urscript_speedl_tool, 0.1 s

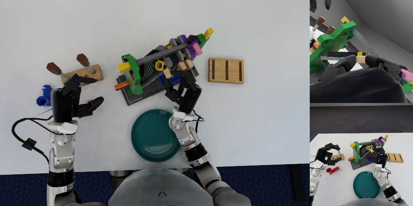R 50 536 193, -71 -17 68, 61 -64 47, 18, tips -12 68 124, -12 95 121, -48 41 56. L -153 504 137, 83 30 47, -18 -65 74, 45, tips 11 50 125, 12 103 133, 47 35 55. Camera 692, 1 98 20, 100 -1 0

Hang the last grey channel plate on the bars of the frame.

speedl(in_tool([-0.005, -0.002, -0.001, 0.02, -0.02, -0.06]), a=5) # right
rq_move(255) # right
set_thumb([0.000, 0.000, 0.000]) # right
set_index([0.000, 0.000, 0.000]) # right
set_middle([0.000, 0.000, 0.000]) # right
speedl(in_tool([0.000, 0.000, 0.000, 0.00, 0.00, 0.00]), a=5) # left
rq_move(120) # left
set_thumb([0.000, 0.000, 0.000]) # left
set_index([0.000, 0.000, 0.000]) # left
set_middle([0.000, 0.000, 0.000]) # left
